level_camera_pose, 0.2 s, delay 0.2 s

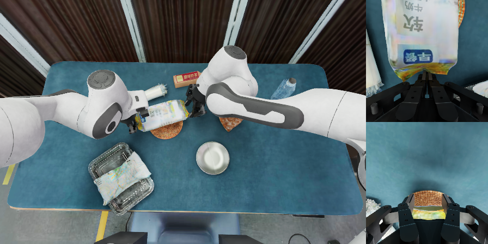R 23 774 370, -38 91 -12, 31 0 -95, 46. L -201 767 297, 2 100 0, 31 0 -95, 1. Camera 843, 0 93 37, 100 1 0
R506694342462591488531500405046 L450692324502600500531500405001

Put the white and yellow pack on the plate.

R513691333461591488527499404046 L462689318503600501527500404000
